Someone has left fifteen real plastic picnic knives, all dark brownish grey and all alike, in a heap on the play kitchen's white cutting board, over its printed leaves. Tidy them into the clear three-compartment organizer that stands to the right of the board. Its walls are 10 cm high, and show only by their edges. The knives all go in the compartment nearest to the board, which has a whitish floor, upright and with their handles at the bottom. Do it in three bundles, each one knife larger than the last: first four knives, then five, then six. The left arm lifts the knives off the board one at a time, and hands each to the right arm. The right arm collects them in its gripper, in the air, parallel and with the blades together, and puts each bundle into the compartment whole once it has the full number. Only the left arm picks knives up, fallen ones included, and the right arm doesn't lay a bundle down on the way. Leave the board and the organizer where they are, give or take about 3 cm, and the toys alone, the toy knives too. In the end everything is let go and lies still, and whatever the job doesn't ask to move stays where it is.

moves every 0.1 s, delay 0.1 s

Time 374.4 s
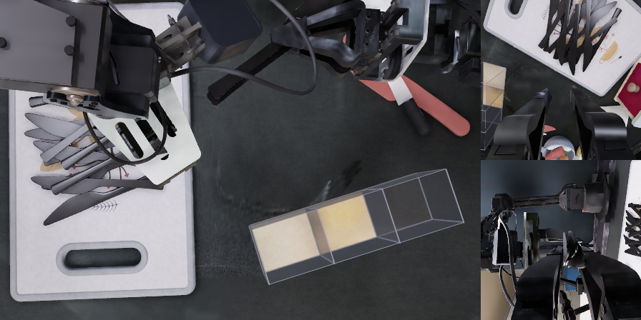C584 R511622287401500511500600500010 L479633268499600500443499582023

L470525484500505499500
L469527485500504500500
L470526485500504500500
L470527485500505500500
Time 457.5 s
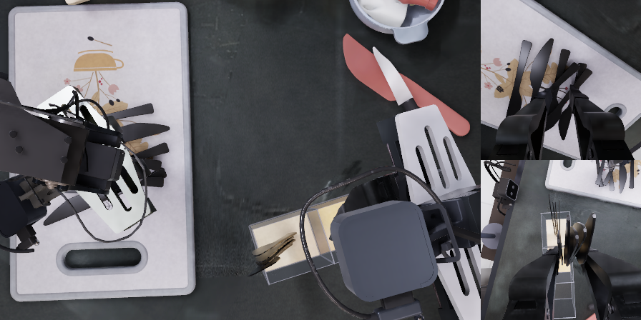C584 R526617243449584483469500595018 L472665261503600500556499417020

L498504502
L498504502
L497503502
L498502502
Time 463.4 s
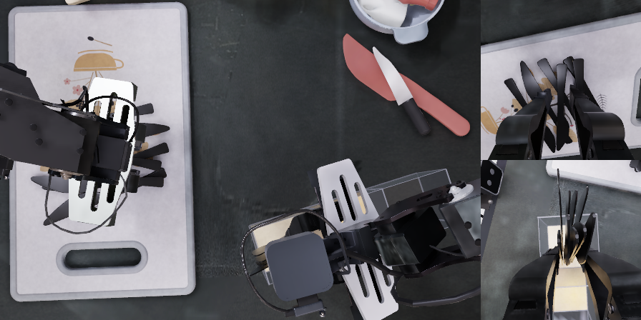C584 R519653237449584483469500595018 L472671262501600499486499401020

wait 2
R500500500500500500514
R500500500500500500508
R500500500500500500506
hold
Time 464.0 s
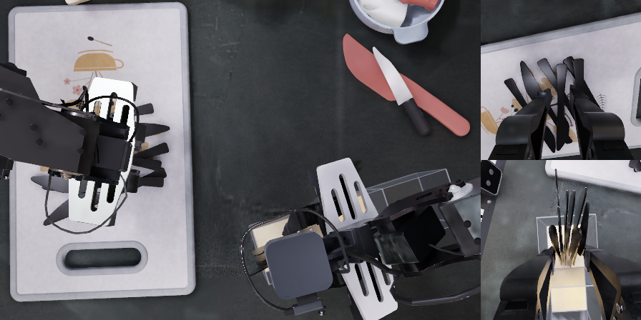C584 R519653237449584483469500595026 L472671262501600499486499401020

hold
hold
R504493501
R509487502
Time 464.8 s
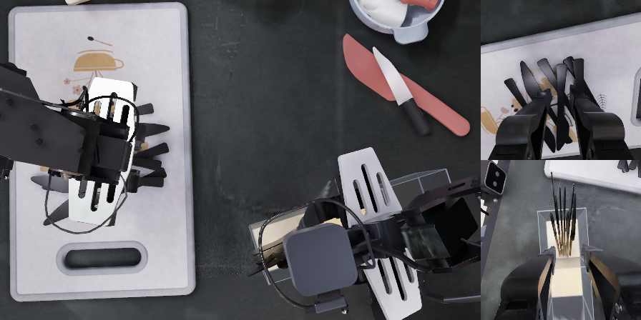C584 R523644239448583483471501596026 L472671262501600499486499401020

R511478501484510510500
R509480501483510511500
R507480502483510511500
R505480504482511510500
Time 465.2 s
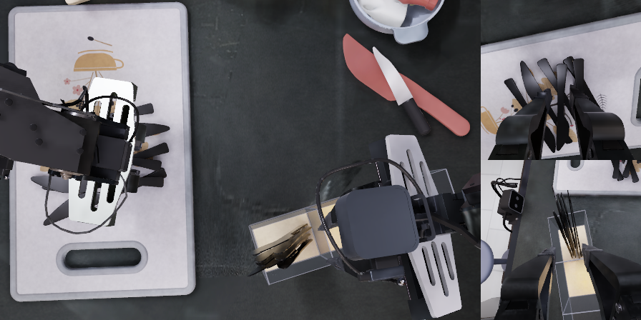C584 R526635239436572475481517597026 L472671262501600499486499401020

R502482510483512509500
R500485514483512509500
R498489518483513508500
R497492520483513507500
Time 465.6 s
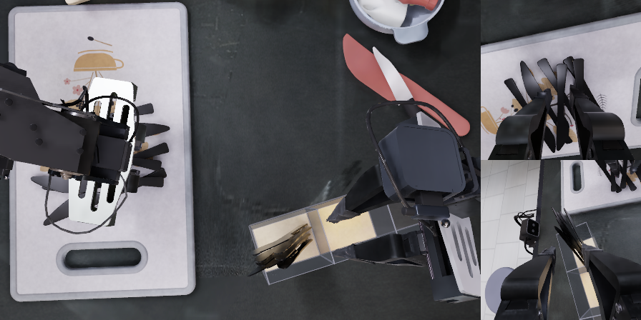C584 R526627242424558471492537593026 L472671262501600499486499401020

R496495521484514506500
R495497522484514506500
R495500523484514506500
R495500524483515505500
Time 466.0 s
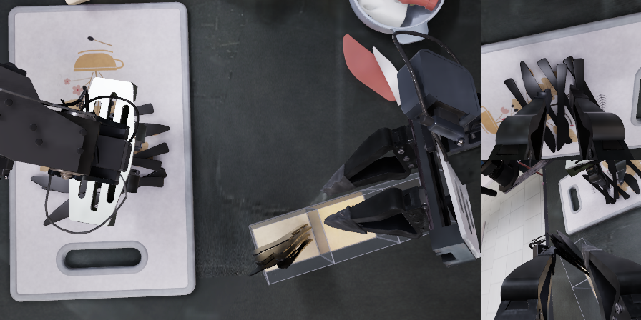C584 R523624249415545473504556583026 L472671262501600499486499401020

R494501524483515505500
R494502524483514505500
R494503525483514505500
R494505525483513505500
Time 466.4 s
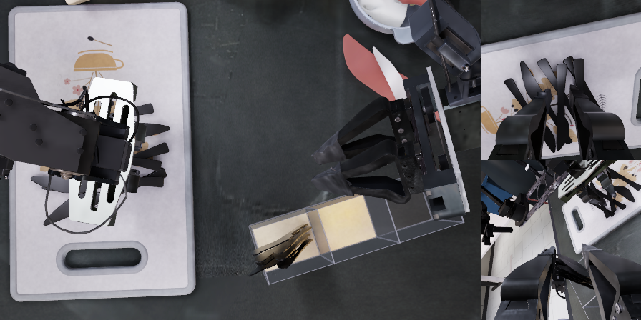C584 R521622258408533480513574566026 L472671262501600499486499401020

R494505525483512505500
R493505525484512506500
R494506526484512506500
R494506526484511506500
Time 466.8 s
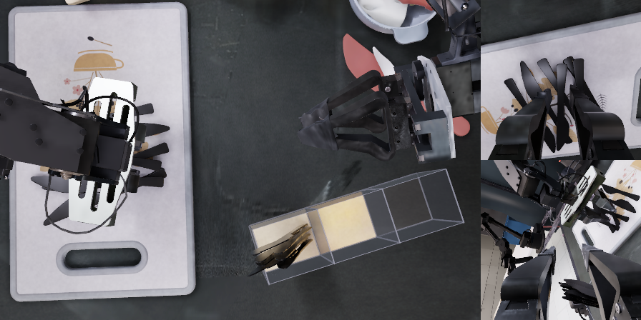C584 R517621267403522490515588545026 L472671262501600499486499401020

R494505527483511507500
R493505526484511507500
R497506516490507504500
R498507515491506503500
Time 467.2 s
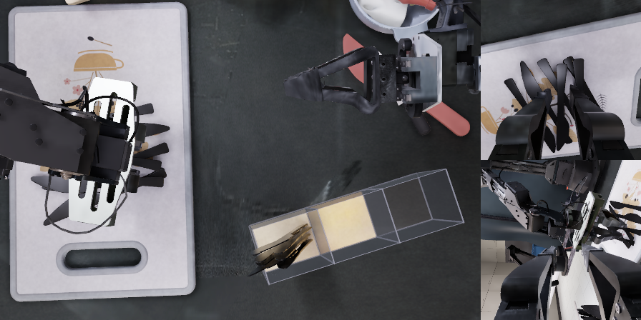C584 R514620276401511500511597524026 L472671262501600499486499401020

R498507515491505504500
R497506517491505504500
R499507511494504502500
R500507508495503502500
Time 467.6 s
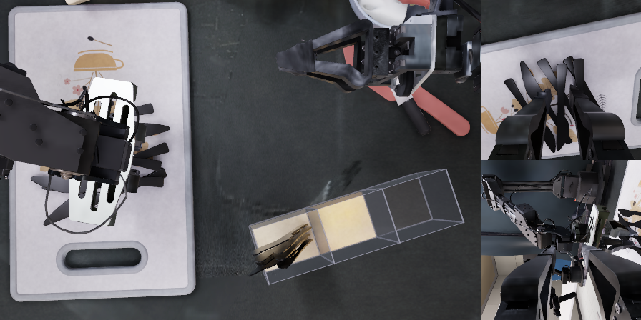C584 R513620282400505505506599511026 L472671262501600499486499401020

R500506506496502502500
R500506508496502502500
R500506508496502501500
R500506507496502501500
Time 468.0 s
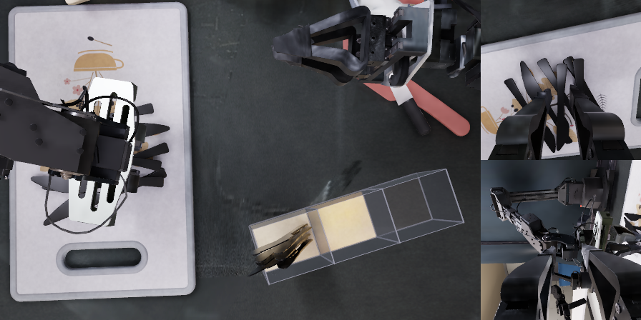C584 R512620284400502509502600504026 L472671262501600499486499401020

R499505506496502502500
R500505505497502501500
R500505503
R501504501
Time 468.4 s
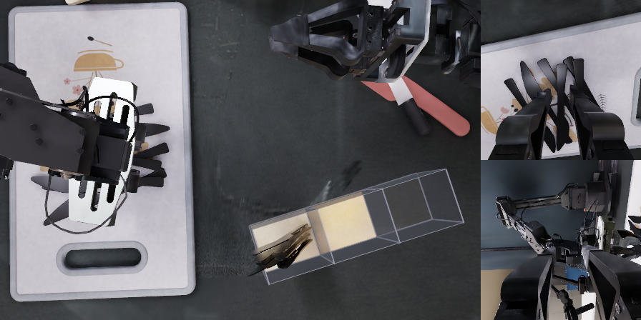C584 R511621286401500511500600500026 L472671262501600499486499401020

R501504500
R501503500
R501504500
R501503500
R501503499
R501503499
R501503499
R501502499
hold
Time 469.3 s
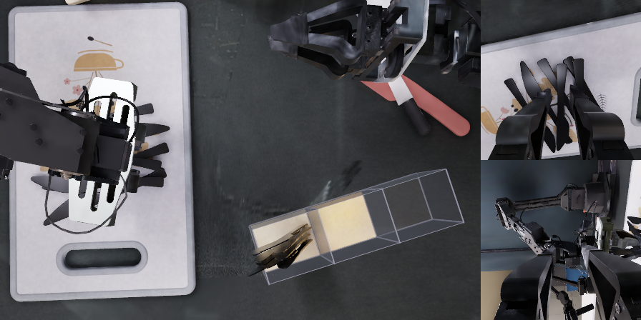C584 R511621287401500512500600499026 L472671262501600499486499401020

hold
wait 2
L500505500
L500510500
L499510501
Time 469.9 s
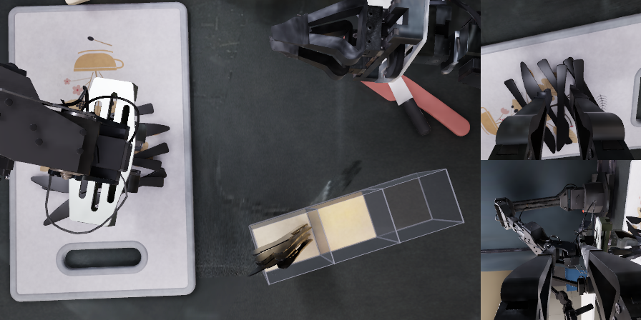C584 R511622287401500512500600499026 L473671262501600499486499401020

L498507501
L498504501501500501487
L498504501501499501487
L498503501501500501493
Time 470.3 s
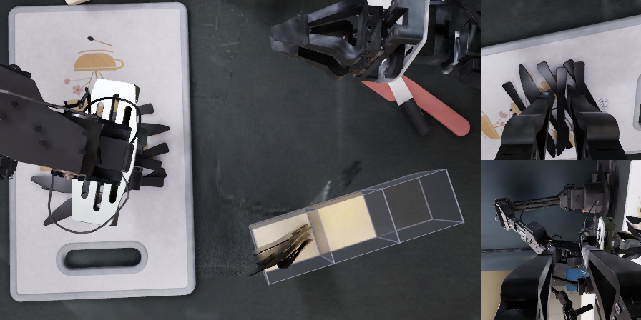C584 R511622287401500512500600499026 L473672262502600499486499401012

L498503500
L498503500
L498503500
L498499500
L498495501
L498491501500491501500
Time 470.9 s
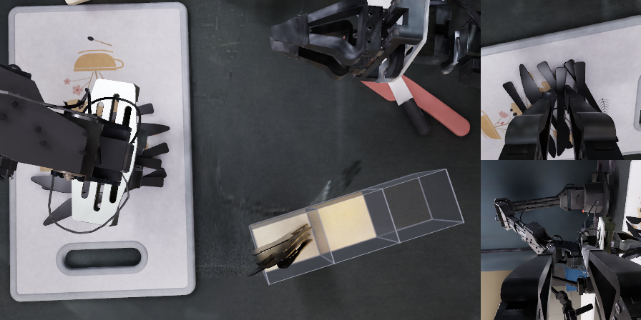C584 R511622287401500512500600500026 L473672262501600500486500401010

L499488500500483500500
L502484499500478499500
L504482499500478498500
L507481499499478497500
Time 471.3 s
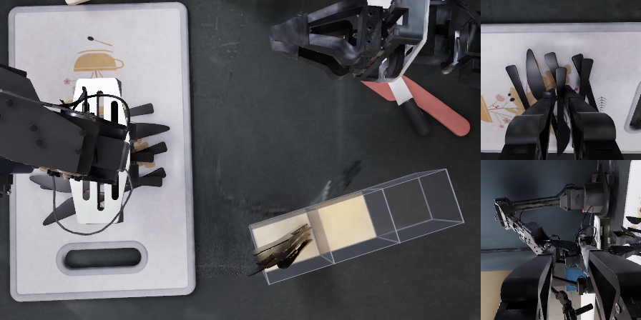C584 R511622287401500512500600500026 L471671263498600501508501400010

L507480498499478497500
L508480499499478497500
L507480500500477497500
L507481500500477497500
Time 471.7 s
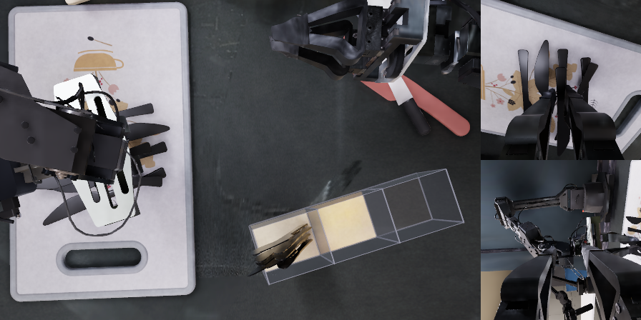C584 R511622287401500512500600500026 L470667263498600501535501406010

L507480501500478497500
L507481502499478497500
L507481502499478497500
L507481504499477497500
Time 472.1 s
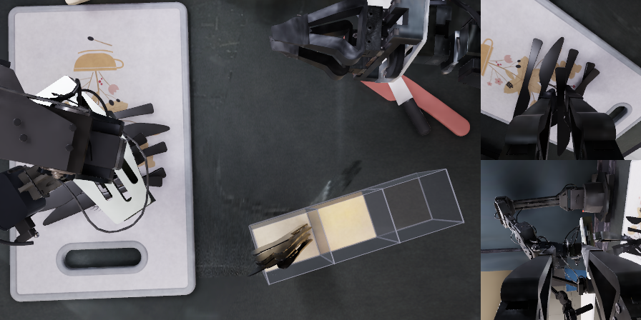C584 R511622287401500512500600500026 L470663264498600501560502420010

L508481505499476496500
L508481505500476496500
L508481504500477497500
L507481505499477497500
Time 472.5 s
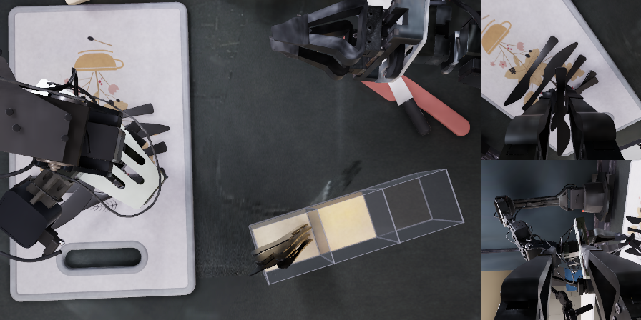C584 R511622287401500512500600500026 L470660266498600501581502441010

L507481506499477497500
L508481506499476496500
L507481506500477497500
L508481506500477497500
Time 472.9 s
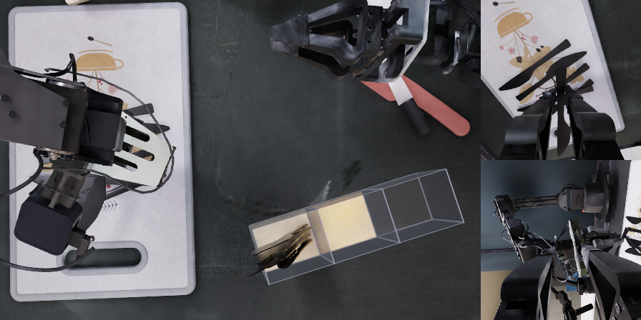C584 R511622287401500512500600500026 L470656268498600501594502467010

L507481506499477497500
L508481506499477496500
L507481506499476496500
L508481506500476496500
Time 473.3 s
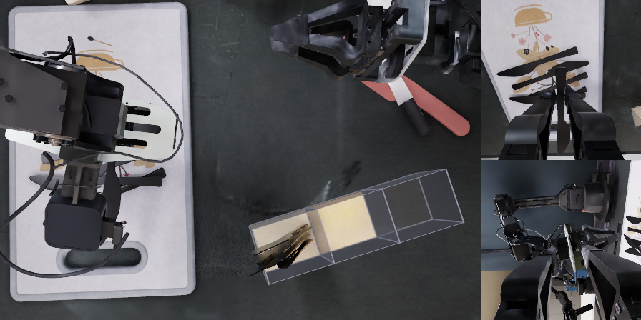C584 R511622287401500512500600500026 L470653270498600502600502495010

L508481506500477496500
L508480506499477496500
L508480506499477496500
L508480506499476497500
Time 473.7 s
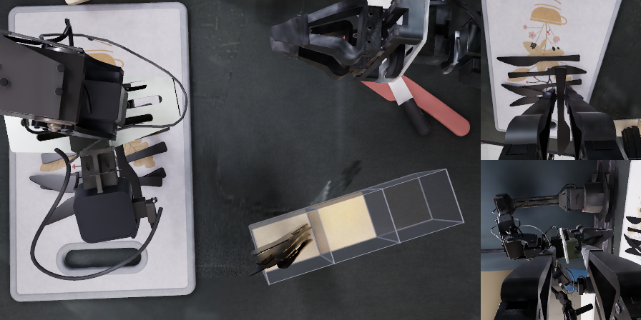C584 R511622287401500512500600500026 L470650272498600502597502524010

L508480505500476496500
L509480505500476496500
L509480505500477496500
L509479505499477496500
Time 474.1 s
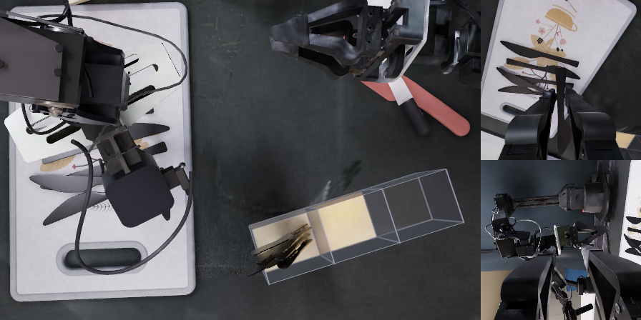C584 R511622287401500512500600500026 L471646273497600502586501552010

L509479505499477496500
L509479504499476496500
L509479503500477496500
L510479503500477496500
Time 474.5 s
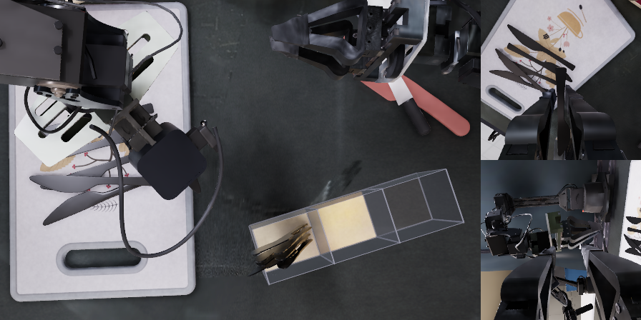C584 R511622287401500512500600500026 L472643275496600501567501574010

L509479504500477496500
L509479505500476496500
L509479504500477496500
L510479504500477496500
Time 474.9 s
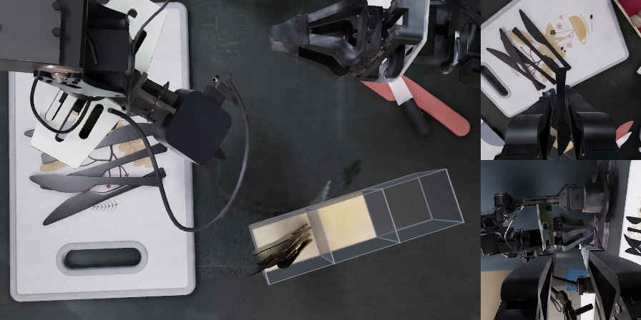C584 R511622287401500512500600500026 L473639276496600501543501590010

L510479503500477496500
L510479503500477496500
L509480503500477496500
L509481503500477496500
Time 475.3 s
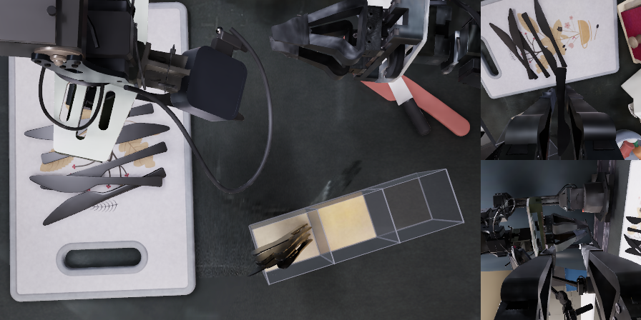C584 R511622287401500512500600500026 L474634276496600501515500599010

L510480503500476496500
L510480503500476496500
L510480502500477496500
L510481502500477497500
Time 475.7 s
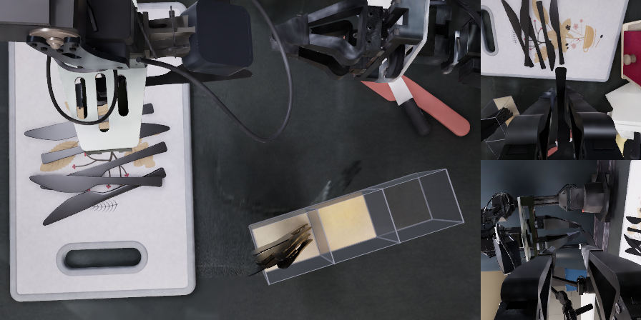C584 R511622287401500512500600500026 L475630277497600501485499599010

L509482503500477497500
L509482503500477497500
L509482503500477497500
L508486503500485497500
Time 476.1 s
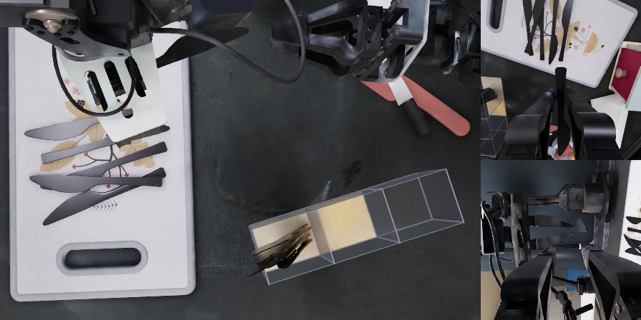C584 R511622287401500512500600500026 L476626277497600500457499590010

L507490502500494497500
L506492501500498497500
L506493502500499497500
L506492502500499497500
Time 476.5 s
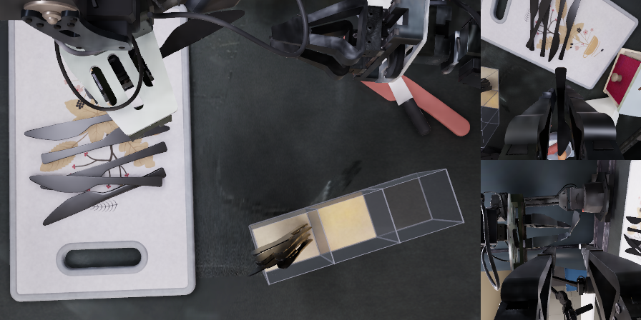C584 R511622287401500512500600500026 L477625278497600500450499587010

L506492502500499497500
L504495502
L502497501
L502498500
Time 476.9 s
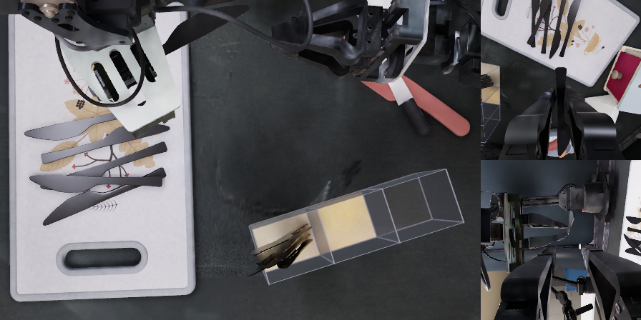C584 R511622287401500512500600500026 L478624278499600500449499586010

hold
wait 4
L501496500500492499500
L502492501500484500500
L502493501500487500500
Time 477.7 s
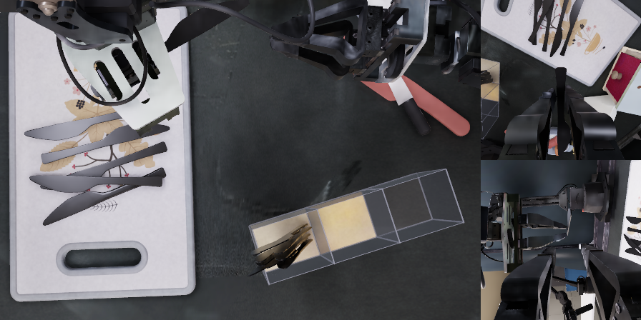C584 R511622287401500512500600500026 L479623278500600500444500583010

L500496501500494500500
hold
hold
hold
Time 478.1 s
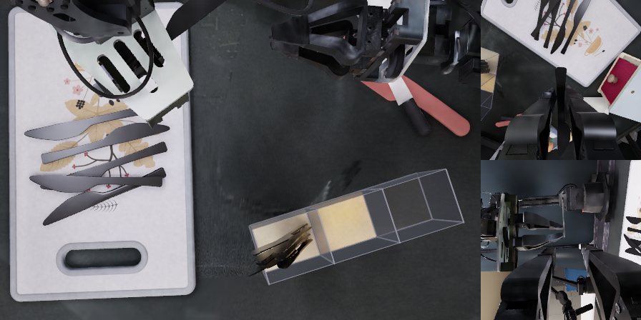C584 R511622287401500512500600500026 L479622278500600500437500578010

hold
L508500500
L517500500501501500500
L528502499
L536502499
L540501498
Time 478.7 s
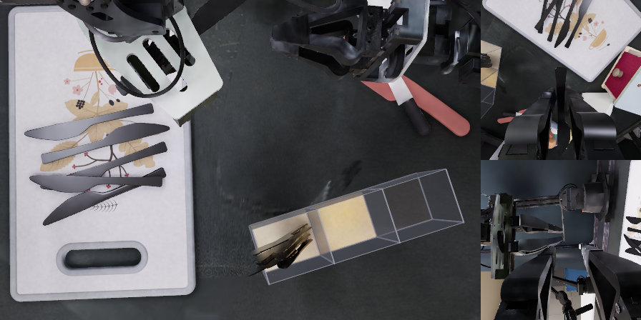C584 R511622287401500512500600500026 L486621279500600500437500578010

L541501498
L537501498
L533501498
L524500498
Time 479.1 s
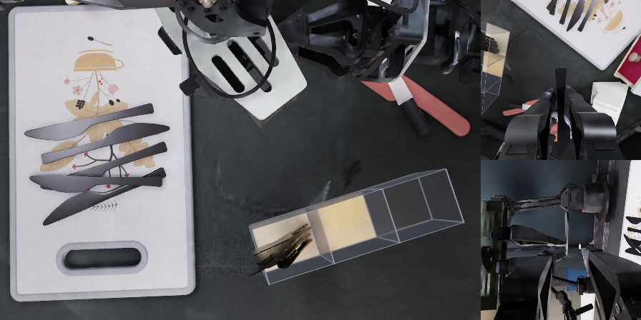C584 R511622287401500512500600500026 L500622279500600500437500577010

L517499498
R499499500500500500474 L509499498
R500499500500500500474 L503499498
R500500500500500500487 L501499498
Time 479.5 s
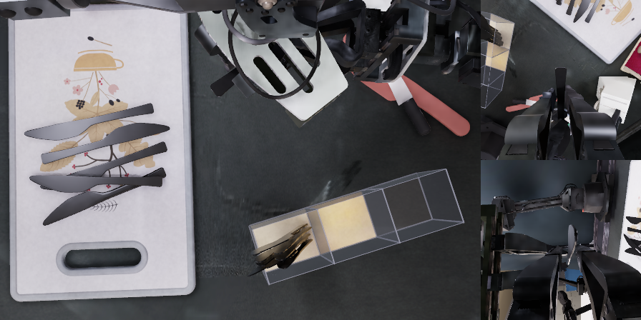C584 R511622287401501512501600500008 L505622279500600500437500577010

L500499498
L500499498
L500500498
L500500499500501500511
L500500499500500500511
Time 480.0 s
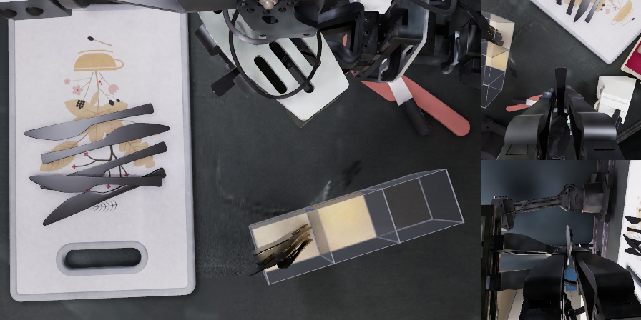C584 R511622287401501512501600500003 L505622279500600500437500577011

L500500499500500500508
hold
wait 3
L498494498
L496489496
